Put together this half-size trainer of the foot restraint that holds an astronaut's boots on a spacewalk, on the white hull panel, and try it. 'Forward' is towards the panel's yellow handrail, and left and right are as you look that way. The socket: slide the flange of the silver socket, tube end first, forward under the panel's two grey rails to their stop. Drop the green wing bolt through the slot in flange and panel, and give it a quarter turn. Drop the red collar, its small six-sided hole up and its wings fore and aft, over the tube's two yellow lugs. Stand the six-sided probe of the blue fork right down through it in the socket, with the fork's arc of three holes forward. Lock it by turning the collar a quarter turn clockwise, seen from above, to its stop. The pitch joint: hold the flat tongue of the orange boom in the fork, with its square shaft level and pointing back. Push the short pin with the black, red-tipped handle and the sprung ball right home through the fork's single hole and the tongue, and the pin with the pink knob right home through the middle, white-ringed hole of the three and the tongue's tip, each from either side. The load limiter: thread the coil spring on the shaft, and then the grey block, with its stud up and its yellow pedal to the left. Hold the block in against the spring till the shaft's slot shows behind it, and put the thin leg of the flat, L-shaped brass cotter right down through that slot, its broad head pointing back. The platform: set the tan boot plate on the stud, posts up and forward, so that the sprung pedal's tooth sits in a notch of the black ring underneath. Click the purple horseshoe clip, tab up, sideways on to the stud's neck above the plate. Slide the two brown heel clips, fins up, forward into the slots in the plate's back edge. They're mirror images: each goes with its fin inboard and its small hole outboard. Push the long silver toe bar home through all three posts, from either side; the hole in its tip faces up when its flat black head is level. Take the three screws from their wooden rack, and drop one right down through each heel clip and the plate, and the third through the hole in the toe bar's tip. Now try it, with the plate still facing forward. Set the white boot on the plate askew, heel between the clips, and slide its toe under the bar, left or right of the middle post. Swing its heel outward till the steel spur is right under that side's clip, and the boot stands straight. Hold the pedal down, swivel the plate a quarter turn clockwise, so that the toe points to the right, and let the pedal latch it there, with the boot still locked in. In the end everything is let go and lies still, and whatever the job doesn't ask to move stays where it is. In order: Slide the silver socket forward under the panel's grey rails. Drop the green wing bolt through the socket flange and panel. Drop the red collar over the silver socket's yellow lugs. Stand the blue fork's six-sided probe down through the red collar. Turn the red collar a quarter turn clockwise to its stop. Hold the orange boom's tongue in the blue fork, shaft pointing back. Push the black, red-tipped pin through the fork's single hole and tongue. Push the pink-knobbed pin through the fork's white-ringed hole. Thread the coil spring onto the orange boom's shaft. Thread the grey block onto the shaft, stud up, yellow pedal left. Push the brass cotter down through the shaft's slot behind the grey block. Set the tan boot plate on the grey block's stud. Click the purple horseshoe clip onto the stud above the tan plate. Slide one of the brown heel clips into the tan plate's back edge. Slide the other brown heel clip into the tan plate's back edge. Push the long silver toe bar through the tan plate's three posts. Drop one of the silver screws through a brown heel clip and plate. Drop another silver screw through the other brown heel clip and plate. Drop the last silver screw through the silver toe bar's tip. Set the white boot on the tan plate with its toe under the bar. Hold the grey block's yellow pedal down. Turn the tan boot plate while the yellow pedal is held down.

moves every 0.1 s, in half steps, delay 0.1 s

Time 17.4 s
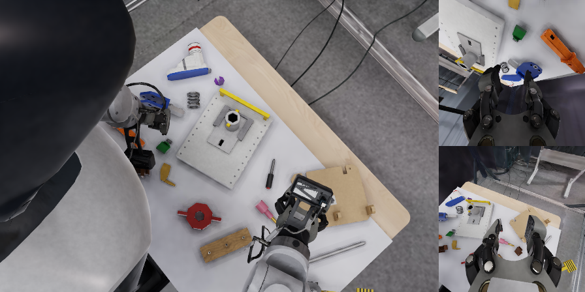C575 R553718283537547580590501457054e484681169 L468753327527595516405524521045e386669353

L491568441535560526500e683502525
L496564466530548520500e645506496
L503540490517524508500
L504520498506508502500
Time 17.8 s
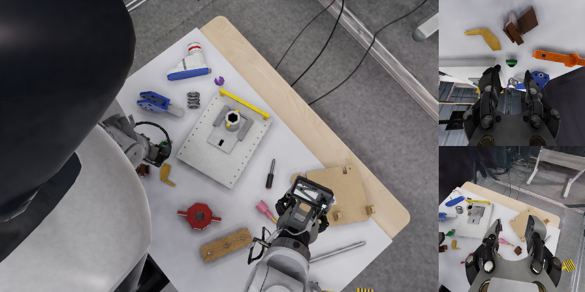C575 R553717283537547580590501457054e484681168 L466765316519594527416502555045e415669358

L503508503e524492502
Le522490505
L505500504
L502500501
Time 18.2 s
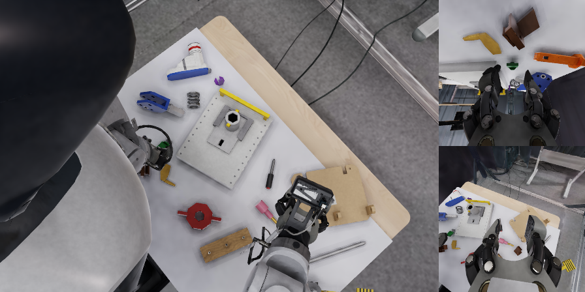C575 R553717283537547580590501457054e484681168 L466767316519594528417500556045e419669357

hold
hold
L502508501
L505516504
L507530511e537490499
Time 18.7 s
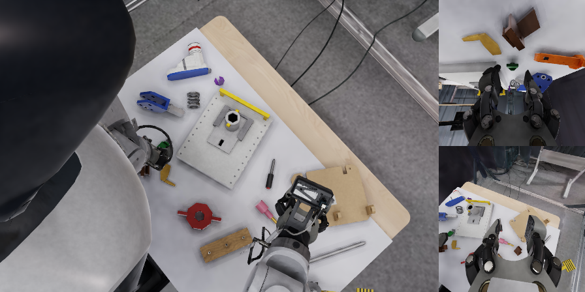C575 R553717283537547580590501457054e484681168 L466768316519594528417500556045e421669357

L510540513e549488496
L509534515
L506524512
L503512505499500502460e521494499
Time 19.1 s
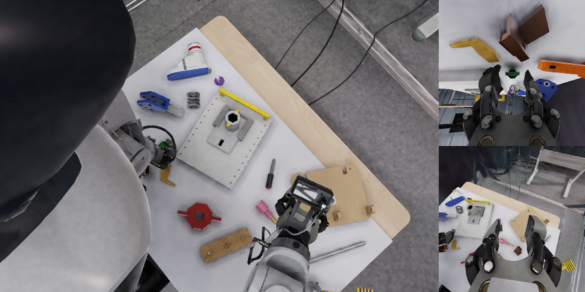C575 R553717283537547580590501457054e484681168 L468775318519594528417500556045e427668356

L502502501499500502460e517492501
L503498503501502498469
L500500500500500500472
L500500500500500500472
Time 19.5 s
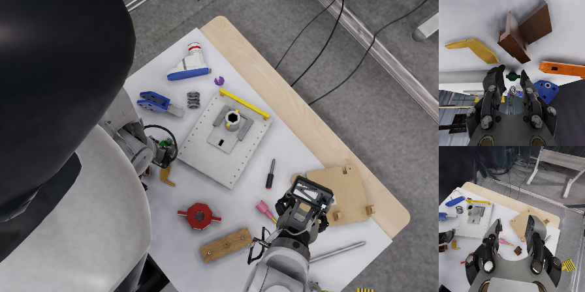C575 R553717283537547580590501457054e484681168 L468776319519594528417500556029e429667356

L500500500500500500472
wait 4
L500494500
L500486500
L504466501496494499490
L510450503491488498490e513460528
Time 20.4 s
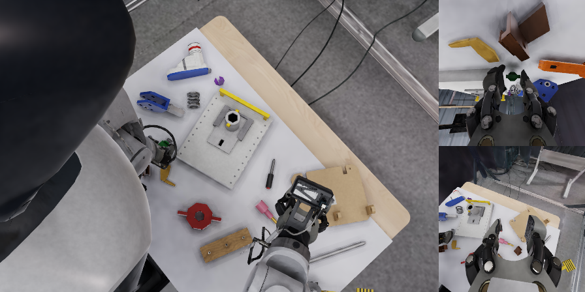C575 R553717283537547580590501457054e484681168 L468774318519594527417500556029e428666358

L530444504477472494490e507446539
L548444508465460489490
L558452511456448488490
L562458509452442487490
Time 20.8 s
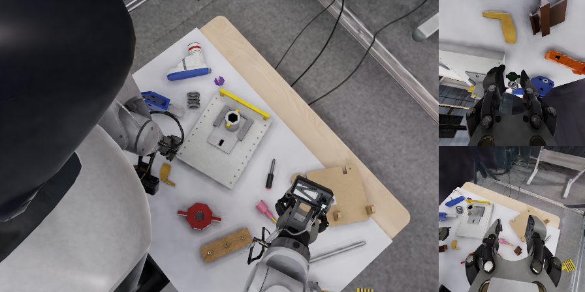C575 R553717283537547580590501457054e484681168 L474763318518598511407514534029e426658364

L564466510450438488490
L562472512450438488490
L560478512450440488490
L556484510450440488490
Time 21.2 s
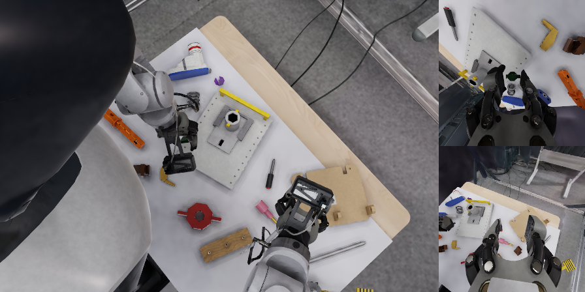C575 R553717283537547580590501457054e484681168 L487757318528595484405526483029e417654368

L558488511450440488490e455526489
L555494508449440490490e460534483
L555502508449440490490
L552510509452442489490
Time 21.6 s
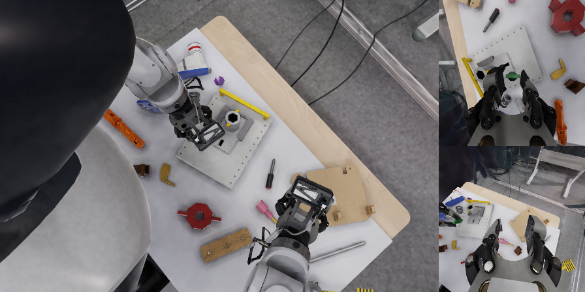C575 R553717283537547580590501457054e484681168 L501754319550579466429516432029e409660365

L539526506464456491490
L526538500474470494490
L513532500486484499490
L503522500494494501490
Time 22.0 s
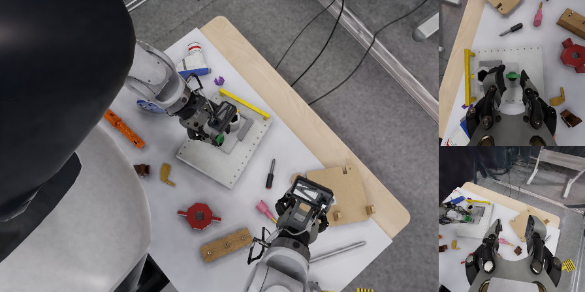C575 R553717283537547580590501457054e484681168 L508758320562570464447504416029e408666361

L501510498
L500504497
hold
hold
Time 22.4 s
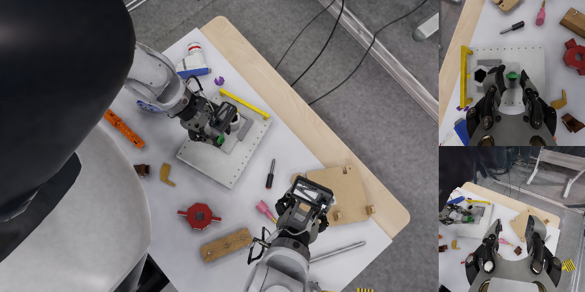C575 R553717283537547580590501457054e484681168 L508760320562569464448502415029e409666361

hold
Le520482514
Le541464526
Le551456529
L499500504e555456524
L499502504e559456519
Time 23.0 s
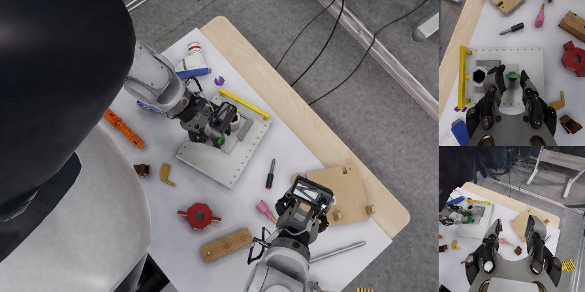C575 R553717283537547580590501457054e484681168 L508760319563569464449501414029e418660365

L499502504e561456513
L499500504e561456508
L499500504e563458502
Le564460498
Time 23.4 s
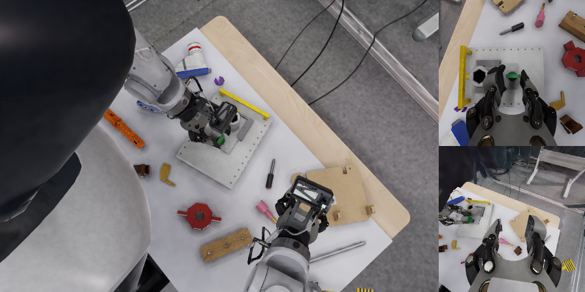C575 R553717283537547580590501457054e484681168 L508760319563569464449501414029e428652366

Le564462490
L497502503e564464485
L497502503e563466479
L499502504e561468475
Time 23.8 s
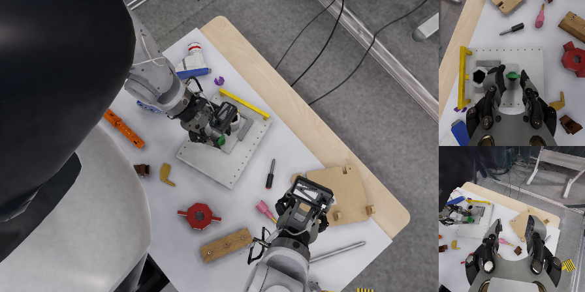C575 R553717283537547580590501457054e484681168 L508760319563569463449501414029e441645364

L498500506e561470469
L498500506e559474465
L496502505
L497502503
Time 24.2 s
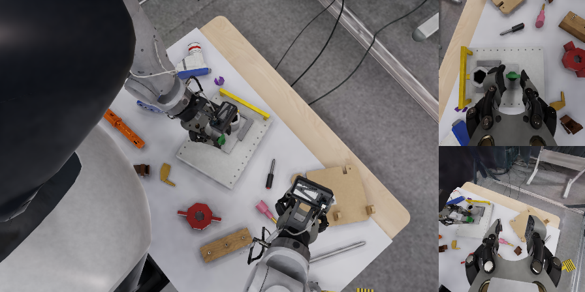C575 R553717283537547580590501457054e484681168 L508760319563569463448502415029e452640358

hold
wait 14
L500500500501498498490
L501500498500496497490
L499502494500496497490
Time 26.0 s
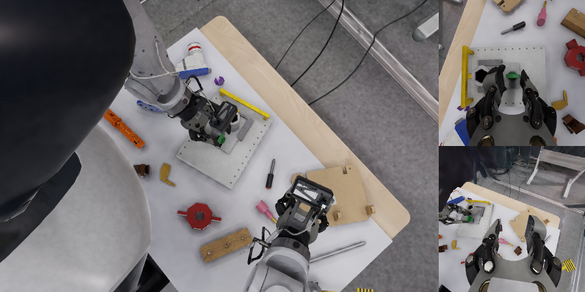C575 R553717283537547580590501457054e484681168 L508760320564569465449503414029e453640358

L498502496500496497490
L498502496
hold
hold
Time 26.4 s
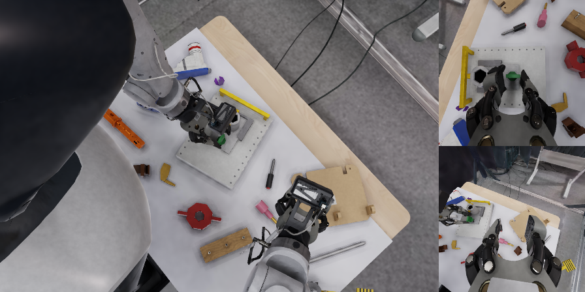C575 R553717283537547580590501457054e484681168 L508761320565568466450504413029e453641358

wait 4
L497500500500500500505
L497502500
L498506499
L500508500
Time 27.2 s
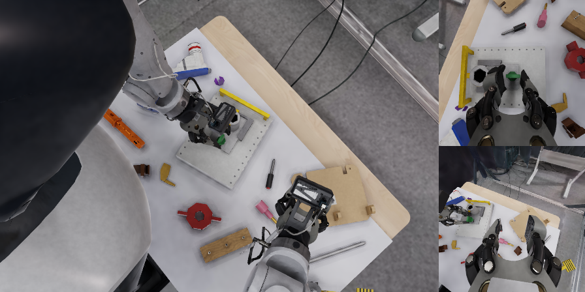C575 R553717283537547580590501457054e484681168 L508761320565568466451504413029e453641358

L500508500
L498510499
L500512500
L502514501
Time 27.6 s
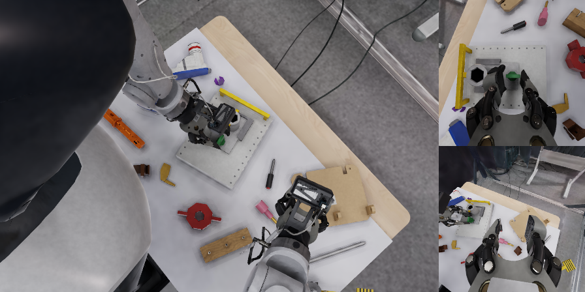C575 R553717283537547580590501457054e484681168 L508763320565568466451503413029e453643357

L502514501
L502510501
L502508501
L502508501
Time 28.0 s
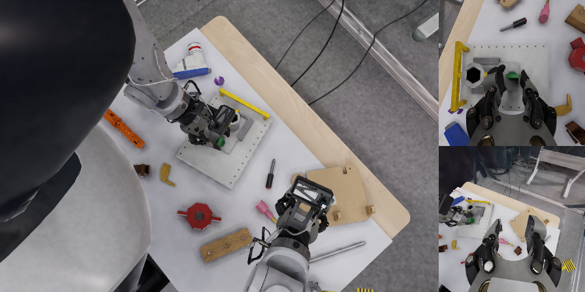C575 R553717283537547580590501457054e484681168 L508765320565568466451503413029e452645356

L502508501
L500500500
L500500500
hold
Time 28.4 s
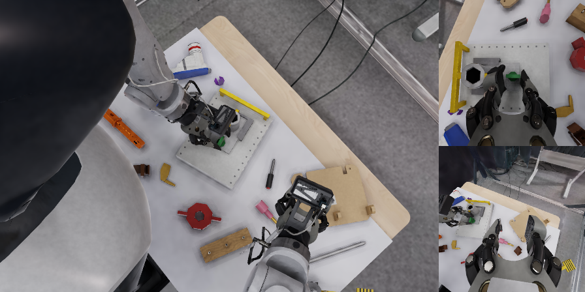C575 R553717283537547580590501457054e484681168 L508765320565568466451504413029e452646356

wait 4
L500502500
L500504500
hold
L500502500
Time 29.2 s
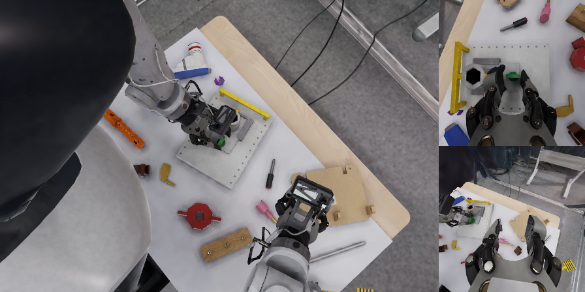C575 R553717283537547580590501457054e484681168 L509765320565568466450504413029e453646356

L498500499
hold
L497500497
L496502499
L497504500
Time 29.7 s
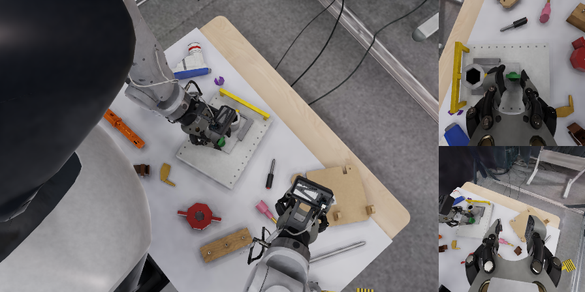C575 R553717283537547580590501457054e484681168 L509765320565568466451504413029e453646356

L497504503
L497504503
L500504503
L500502503
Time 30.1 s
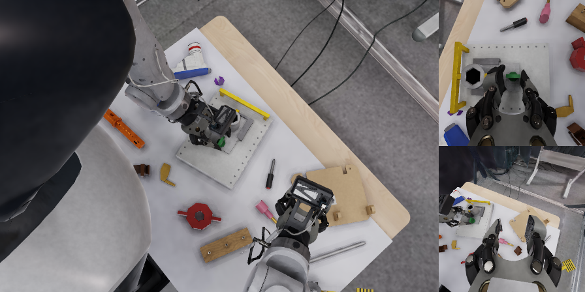C575 R553717283537547580590501457054e484681168 L509765320565568465450503413029e453646356

L500500500
hold
L498500499
hold
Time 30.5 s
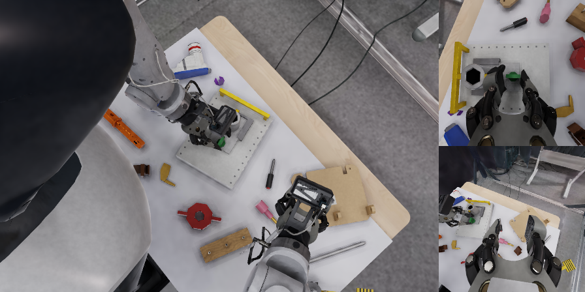C575 R553717283537547580590501457054e484681168 L509765320565568466450504413029e453646356

L497500500
hold
L499504502
L499508502
L499508502
L500500500
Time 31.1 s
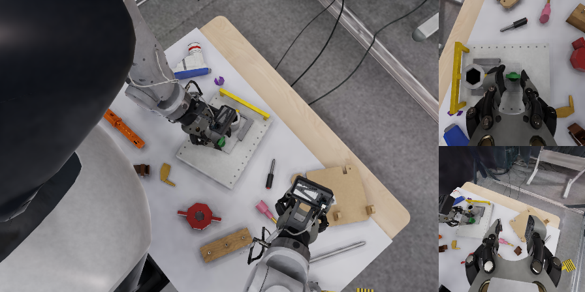C575 R553717283537547580590501457054e484681168 L509766320565567466450504413029e453646356

L500500500
hold
hold
hold
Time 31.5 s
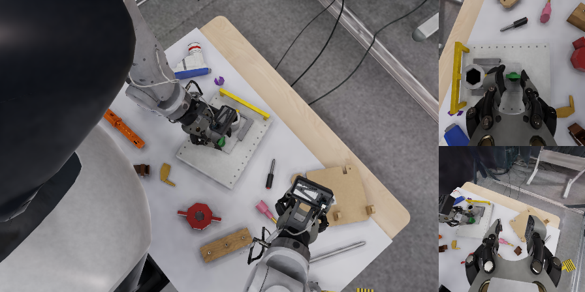C575 R553717283537547580590501457054e484681168 L509766320565568466450504413029e453646356

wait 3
L497502500500500497500
L494502501499498494500
L494504501
L496508502
L496506502
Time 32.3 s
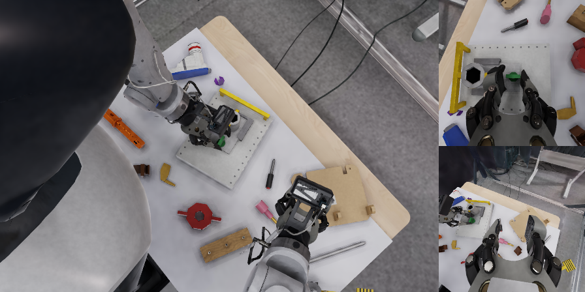C575 R553717283537547580590501457054e484681168 L509766320567566466451505413029e452647356

L500500500
hold
hold
hold
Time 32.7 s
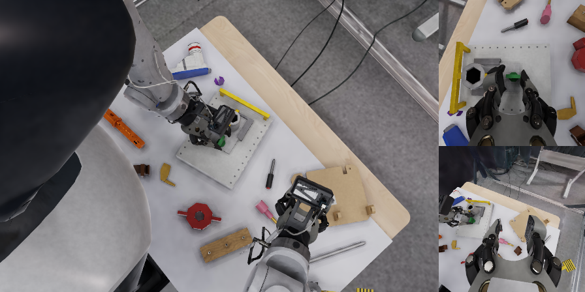C575 R553717283537547580590501457054e484681168 L509766320567566466451505413029e452647356

hold
L499500502500486500500
L500500503500470500500
L499500502498464499500
L497500497497464500500
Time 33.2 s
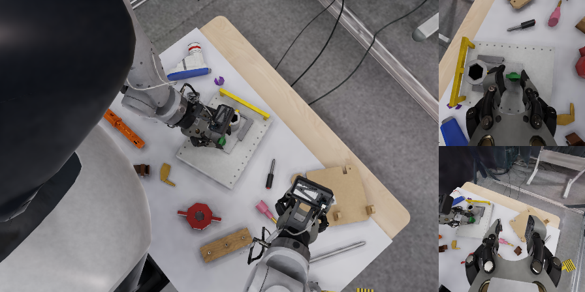C575 R553717283537547580590501457054e484681168 L509766321571566476464506407029e450648357

L497500497497464500500
L497500497498464499500
L497500497498466499500
L497500497497466500500
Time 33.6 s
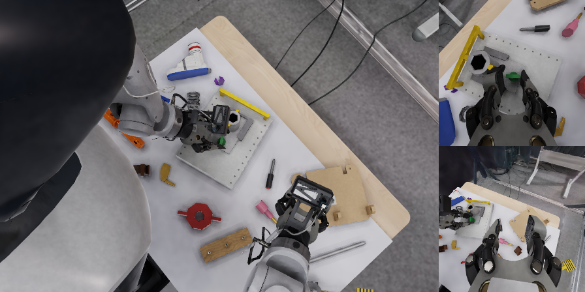C575 R553717283537547580590501457054e484681168 L509766321575566496489506401029e447653357

L498500499497464500500
L498500499497464500500
L497500497498464499500
L497500497498464499500
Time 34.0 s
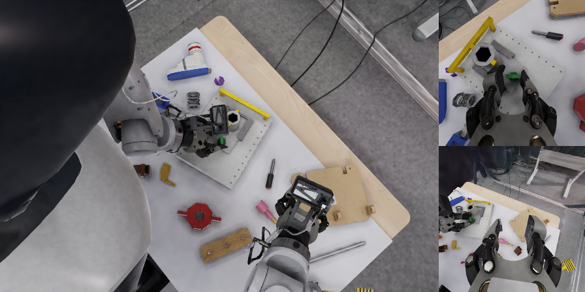C575 R553717283537547580590501457054e484681168 L509766322574566515515506401029e443659355

L497502497497464500500
L499502502498464499500
L499500502498464499500
L497502497497464500500e498530468
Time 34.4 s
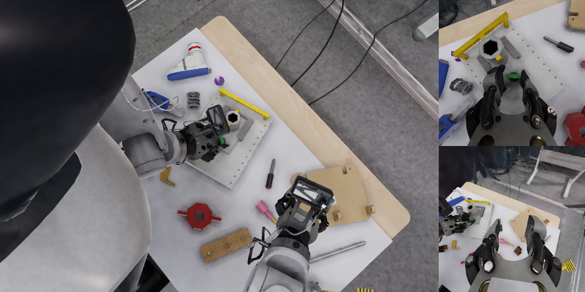C575 R553717283537547580590501457054e484681168 L509766323567566535543505410029e439668349

L497502497498464499500e506528464
L497502497500466500500
L497502497500466500500
L496502499500464500500
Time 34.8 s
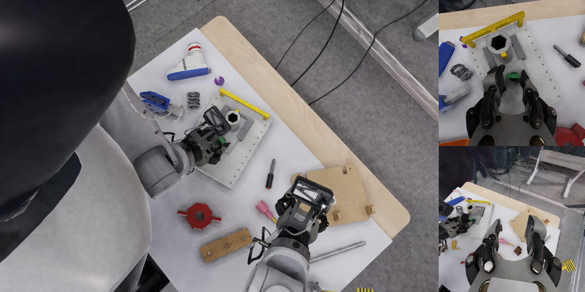C575 R553717283537547580590501457054e484681168 L509766323557566549562505422029e439674343

L496502499499464502500
L497502500499464502500
L497500500500464500500
L496500499500464500500
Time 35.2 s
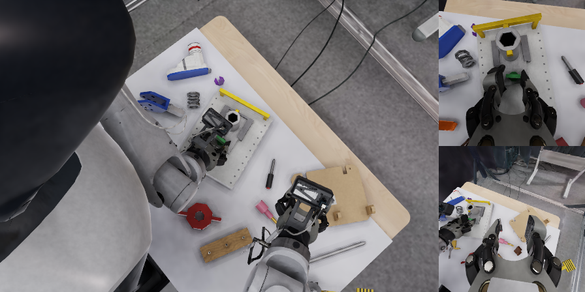C575 R553717283537547580590501457054e484681168 L508766323542566562581504441029e440678334

L498502499500480500500
Le509496495
Le507494503
hold
